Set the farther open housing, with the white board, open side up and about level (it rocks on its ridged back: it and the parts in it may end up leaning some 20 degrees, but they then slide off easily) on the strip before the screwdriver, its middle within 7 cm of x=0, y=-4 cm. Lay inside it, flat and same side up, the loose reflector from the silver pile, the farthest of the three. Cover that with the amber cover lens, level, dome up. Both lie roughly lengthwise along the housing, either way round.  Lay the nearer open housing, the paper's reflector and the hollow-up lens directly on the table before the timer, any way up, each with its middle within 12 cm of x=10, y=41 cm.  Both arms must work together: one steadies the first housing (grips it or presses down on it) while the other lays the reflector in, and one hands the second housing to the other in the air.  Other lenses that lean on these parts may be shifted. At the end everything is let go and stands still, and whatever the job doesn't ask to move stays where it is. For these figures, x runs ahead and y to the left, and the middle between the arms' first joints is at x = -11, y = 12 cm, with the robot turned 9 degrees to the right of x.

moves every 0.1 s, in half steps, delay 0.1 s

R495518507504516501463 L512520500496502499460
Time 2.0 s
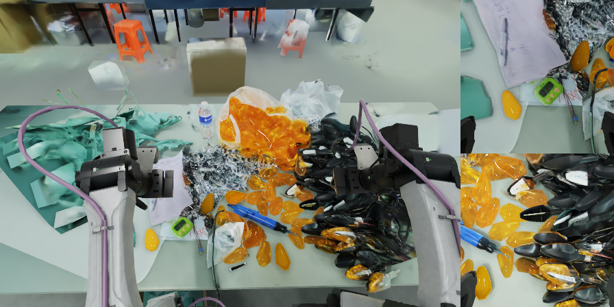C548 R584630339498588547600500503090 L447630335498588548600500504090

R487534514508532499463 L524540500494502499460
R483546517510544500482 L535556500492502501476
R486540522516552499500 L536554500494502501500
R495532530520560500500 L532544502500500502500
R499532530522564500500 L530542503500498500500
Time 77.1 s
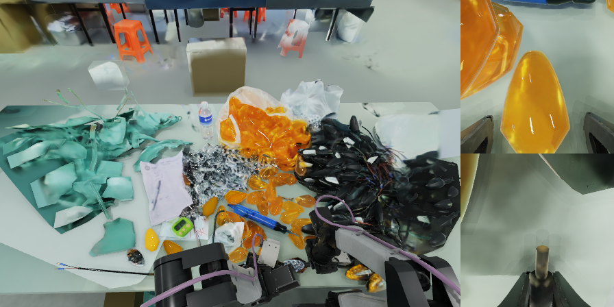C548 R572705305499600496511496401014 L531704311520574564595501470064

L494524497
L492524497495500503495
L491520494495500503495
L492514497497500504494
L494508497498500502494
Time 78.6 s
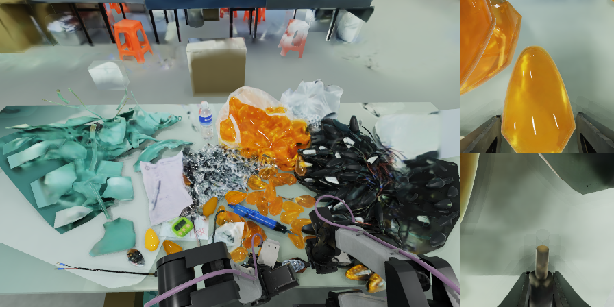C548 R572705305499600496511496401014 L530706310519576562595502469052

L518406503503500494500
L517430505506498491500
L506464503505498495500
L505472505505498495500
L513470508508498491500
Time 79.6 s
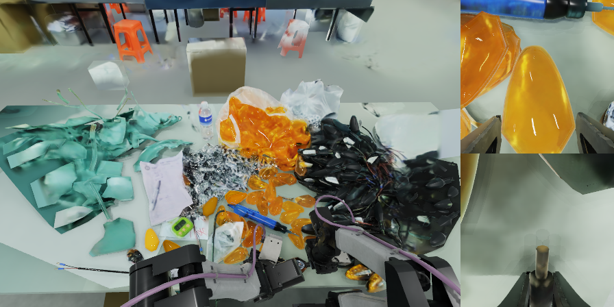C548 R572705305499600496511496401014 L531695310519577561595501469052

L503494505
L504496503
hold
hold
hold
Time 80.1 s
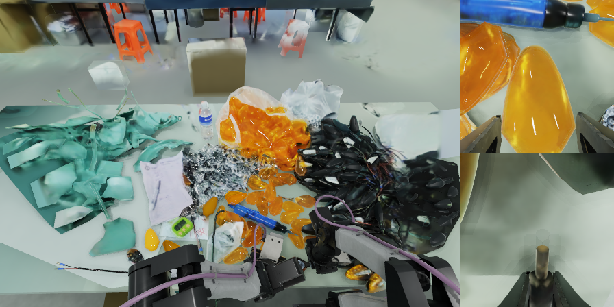C548 R572705305499600496511496401014 L531694311519576563595501470052

hold
L507500495500516500500
L516500493500532502500
L523500488498546502500
L523504484495554503500
L526506482495558503500
L528506481495562503500
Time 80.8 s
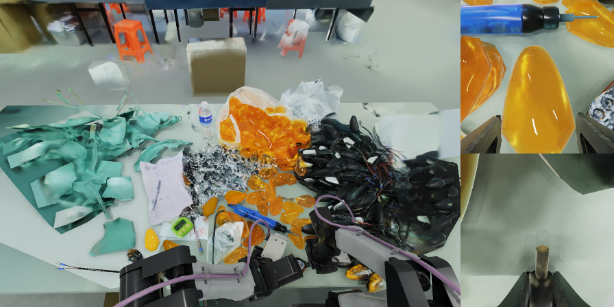C548 R572705305499600496511496401014 L534692310530575558589501453052

L531506477495564503500
L531504477495566503500
L533504475496566501500
L531504473496568501500
L532504471496568499500
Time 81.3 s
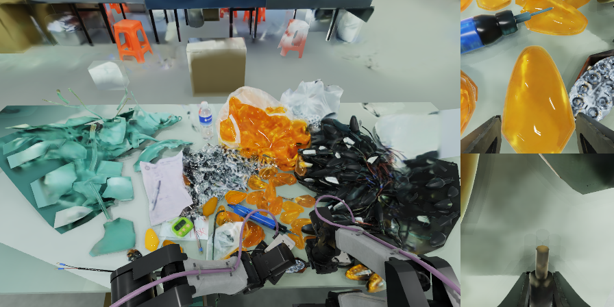C548 R572705305499600496511496401014 L538692309544578544569502428052

L532502469496568499500
L534500470496568499500
L536498470496568497500
L538498472496568497500
L534508470496568501500
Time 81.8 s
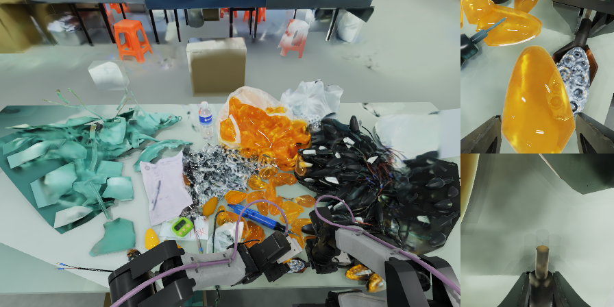C548 R572705305499600496511496401014 L542691307556578527541502409052

L530524469493558503500
L526532468494548501500
L521534471492538501500
L518528477494530499500
L519514485495522495500
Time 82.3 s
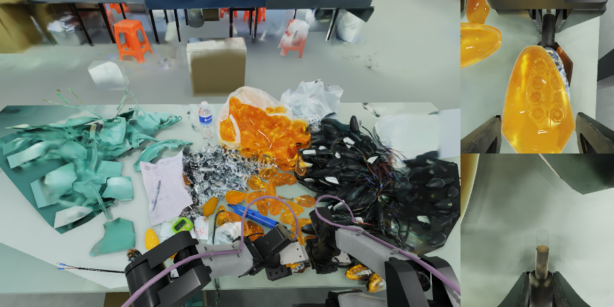C548 R572705305499600496511496401014 L546695304558581511517501401052

L518512489495516493500
L518514491495514493500
L519518493495512493500
L519520493495510495500
L519512493497510493500
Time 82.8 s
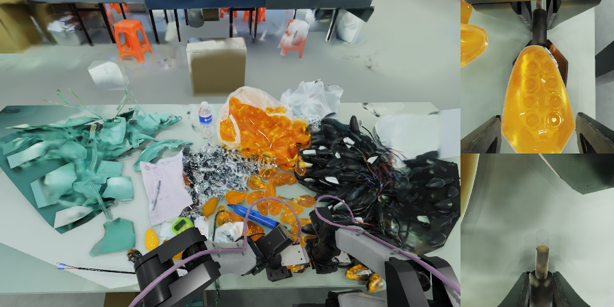C548 R572705305499600496511496401014 L547698303558581507512501401052

L518506493497508493500
L516502493497508493500
L512504492497508493500
L512504492495508493500
L512504490495508495500
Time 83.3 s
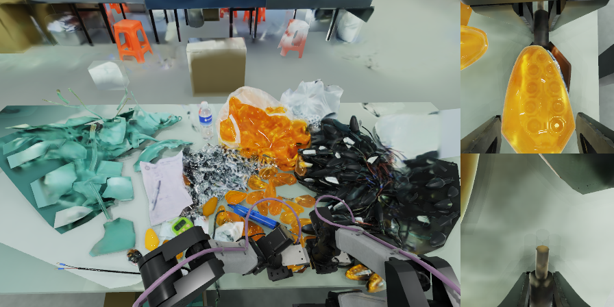C548 R572705305499600496511496401014 L548698304559581508512501401052

L508506489496508497500
L505504493496506497500
L505500497
hold
hold
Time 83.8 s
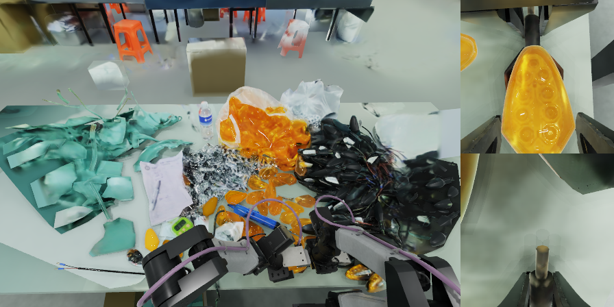C548 R572705305499600496511496401014 L549699302561579504508499400052

hold
hold
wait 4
L506502503
L511504506502498502500
L509508504
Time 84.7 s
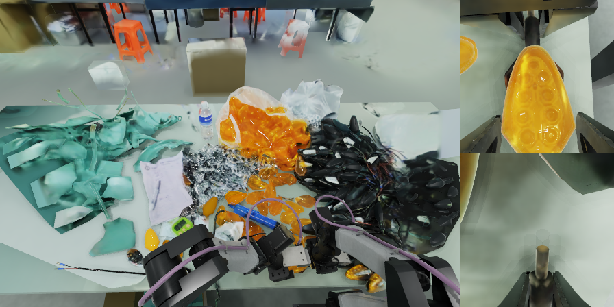C548 R572705305499600496511496401014 L550699303561579503508498400052

L504512501
L500510500
L500506500
L498504500502498502514
L498504500502498502512
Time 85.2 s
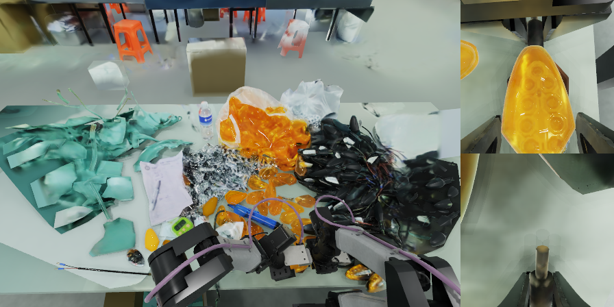C548 R572705305499600496511496401014 L551700303561579503508498400055

L498504500502498502507
L498504500
L498504500
L498504498
L498502498
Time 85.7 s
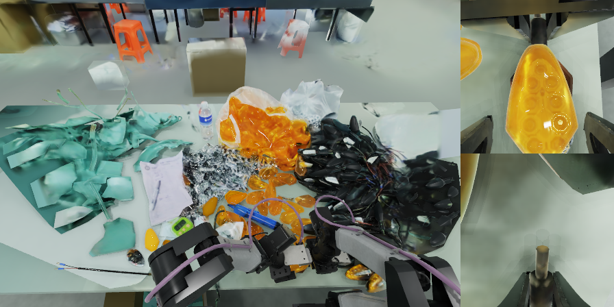C548 R572705305499600496511496401014 L551700304560580505509500400065

hold
L496484497
L492464497
L467452494
L450442495
L443448492
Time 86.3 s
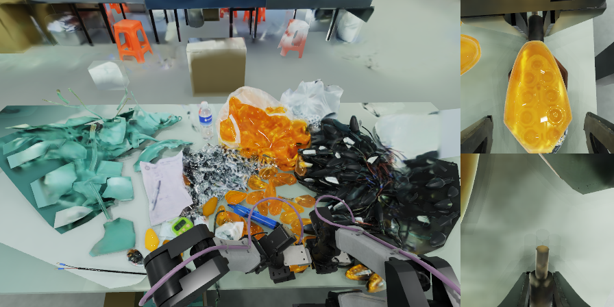C548 R572705305499600496511496401014 L549697303560580505509500400065

L435470488
L438488483495504505500
L446492482495504503500
L456490486496506501500
L464488487496506501500
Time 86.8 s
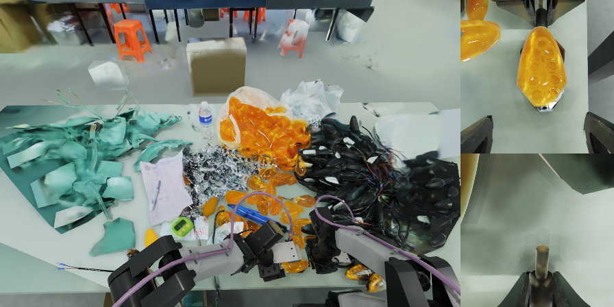C548 R572705305499600496511496401014 L540691303560579507511500401065

L470488486498506502500
L470490484498506502500
L470492484498506502500
L470492486
L474494489
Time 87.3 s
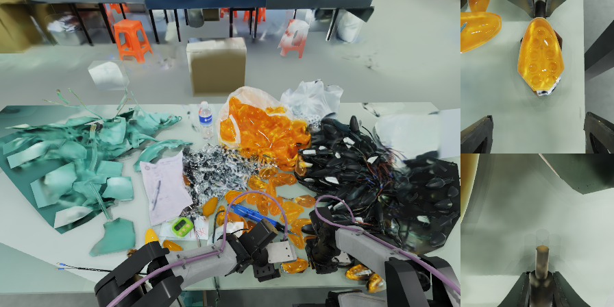C548 R572705305499600496511496401014 L537689303560580507511501401064

L480494488
L484496489
L488498488
L488496490
L490496490
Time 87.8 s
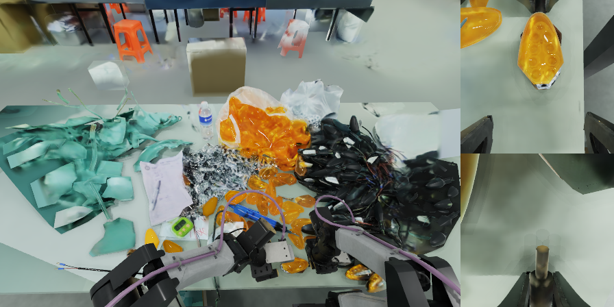C548 R572705305499600496511496401014 L535689303560580507511501401064

L490496490
L492496490
L493498493
L497500495
hold
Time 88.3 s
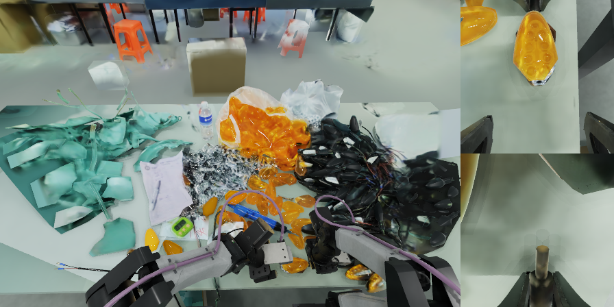C548 R572705305499600496511496401014 L534688302560580505509500400064

hold
hold
hold
R500500500500500500517
R500500500500502500517
R500500500500500500511
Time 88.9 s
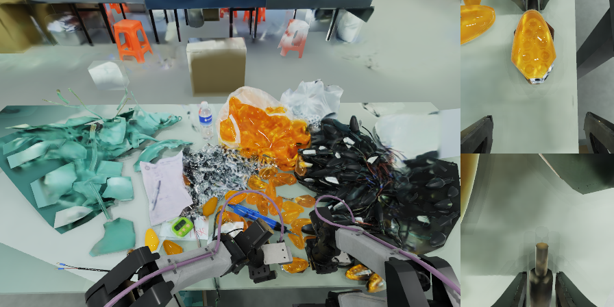C548 R572705305499600496511496401024 L534688301560580504508499400064

hold
hold
hold
hold
hold
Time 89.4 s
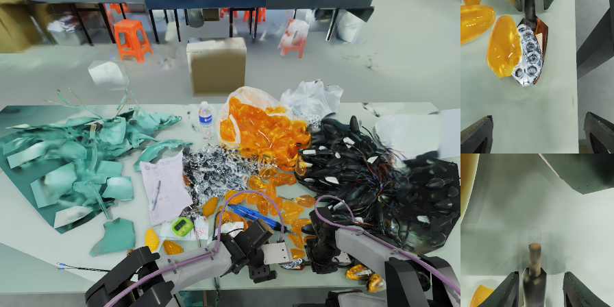C548 R572705305499600496511496401030 L534688301560580504508499400064

R502476500
R502452502
R511426508
R522412512
R537408507
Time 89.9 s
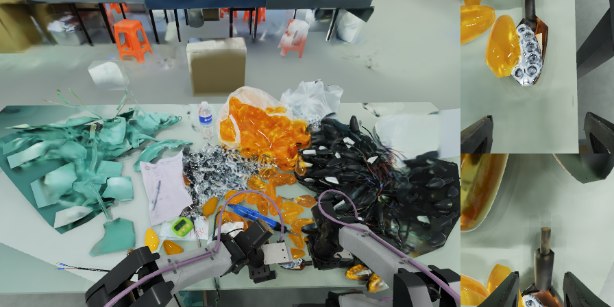C548 R572697308498600499511499401030 L534688301560580504508499400064

R546406502492498499500
R534436494490496498500
R517466485490494498500
R506492479490492498500
R505496485494496499500
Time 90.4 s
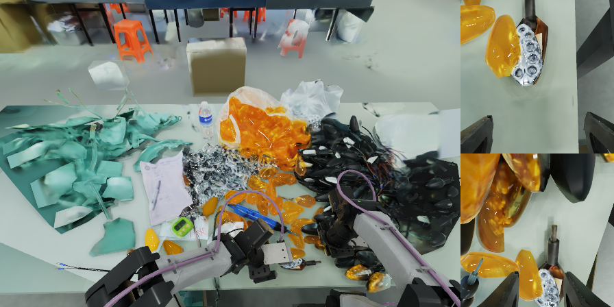C548 R578684311498600498509498400030 L534688301560580504508499400064

R505496493
R505496495
R505496497
R504496501
R504498501
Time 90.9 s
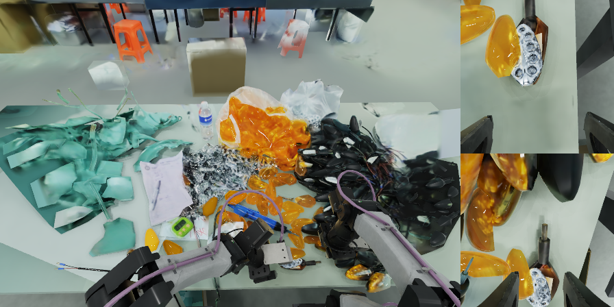C548 R578684309498600496511496401030 L534688301560580504508499400064

hold
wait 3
R487520496490500498500
R474542489480502496500
R462562483471504493500
R459570480471506493500
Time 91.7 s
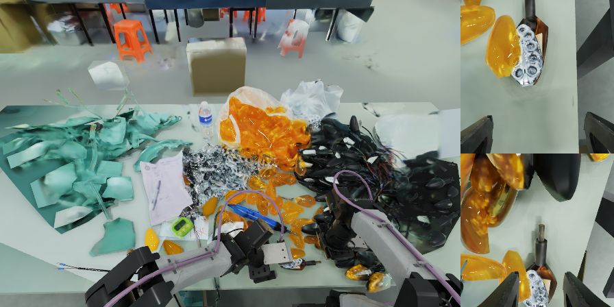C548 R576686309500600490512491401030 L534688301560580505508499400064

R472554485479508494500
R485548491491510496500
R493546495496508497500
R496550491
R495542493
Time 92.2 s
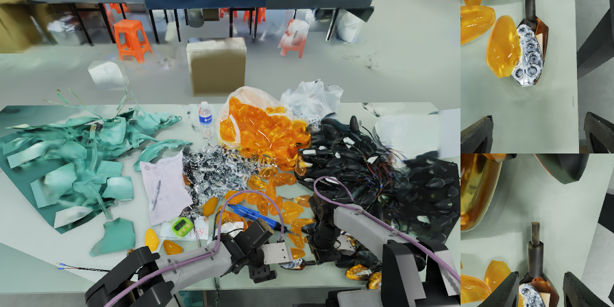C548 R572695307502598480509480402030 L534688301560580505508499400064

R495536495
R495532495
R496532491
R496532489
R496526489
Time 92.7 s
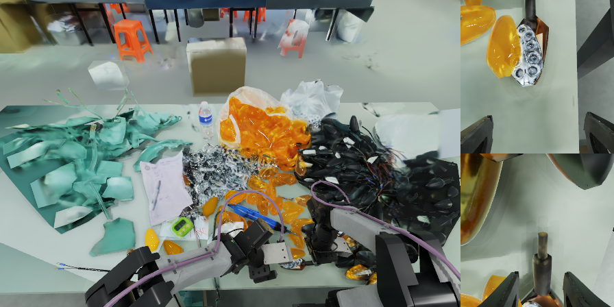C548 R572700308502598481508481402030 L534688301560580505509499400064

R496526487
R496526487
R496524487
R496520487
R496516489
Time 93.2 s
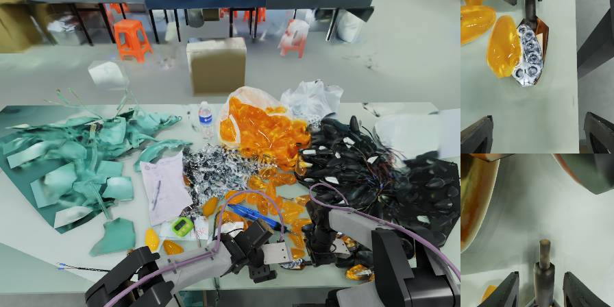C548 R572702308502598481508481402030 L534688301560580505509499400064

R496514489
R496514489496498499495
R496514489496498499495
R498510489496500499494
R499506492498500500494
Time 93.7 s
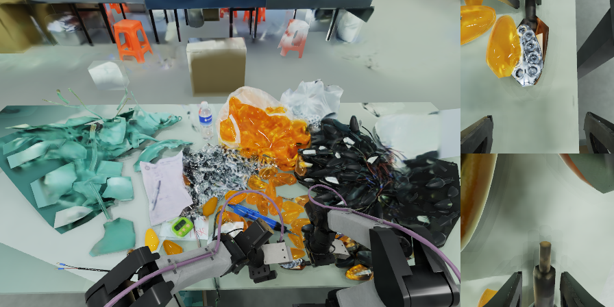C548 R572704307502598480509480402025 L534688301560580505509499400064

R499502494498502500494
R499500496498500500494
R500500498498500500494
R500500498498500500494
R500498498498500500495
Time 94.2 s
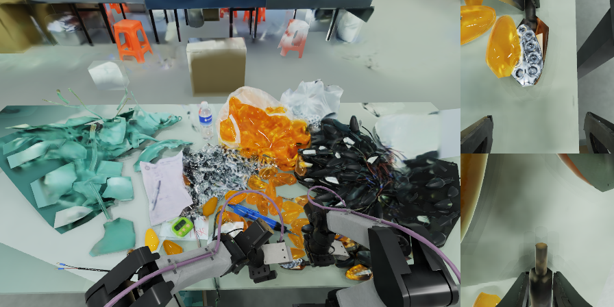C548 R572704306502598480509479403015 L534688301560580505509499400064

R500498498500500500495
R500498498500500500495
R500498498500500500507
hold
hold
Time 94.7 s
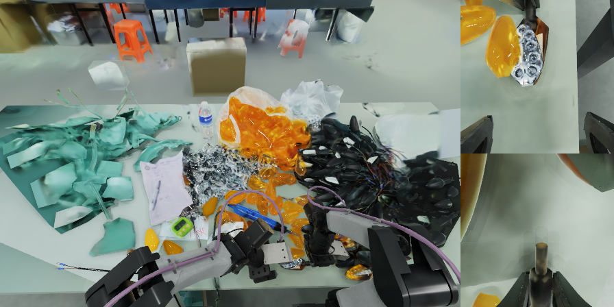C548 R572704306502598480509479403015 L534688301560580505509499400064

hold
R501498494496500501500
R502498490492500501500
R502496486492498501500
R503496484492498501500
R504498487494498501500
R505498485
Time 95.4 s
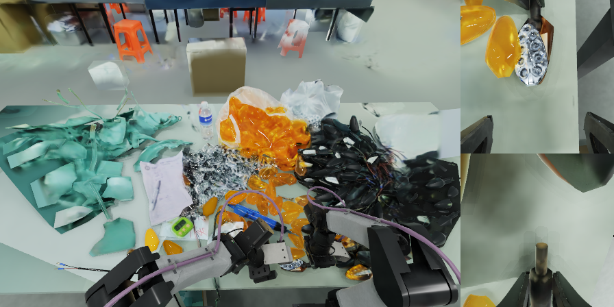C548 R572704305503597477509476403015 L534688301560580505509499400064

R505498483
R506498479498496502500
R506496481
R507496483
R506498489
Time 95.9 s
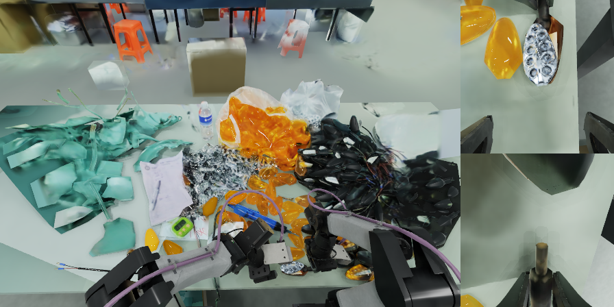C548 R572704302503597475510475404015 L534688301560580505509499400064

R505498493
R503498494
R503498496
R503498496
R503498496
R503498496
hold
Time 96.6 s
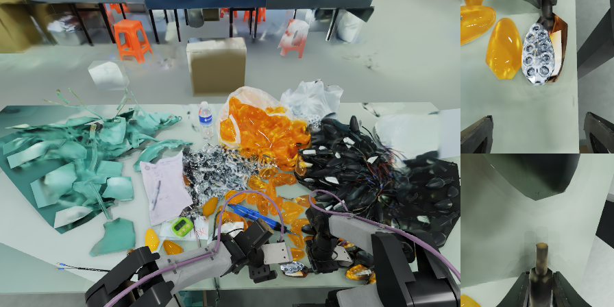C548 R573704301503597475510475404015 L534688301560580505509499400064

hold
hold
hold
hold
R500500500508500501500 L508504499500498500495
R500500500518500503500 L517508497500498500495
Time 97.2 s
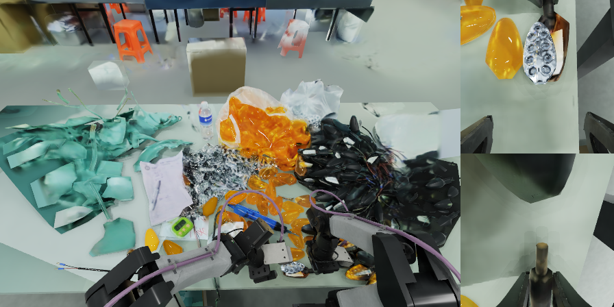C548 R573704300503597475511475404015 L534688301560580505509499400063

R500500502526500503500 L523512496498496502494
R498502510530500503500 L527510497498496502494
R498504514532500504500 L531506499
R499504516532500504500 L534502502502494498500
R499502518530500505500 L534502502502494498500
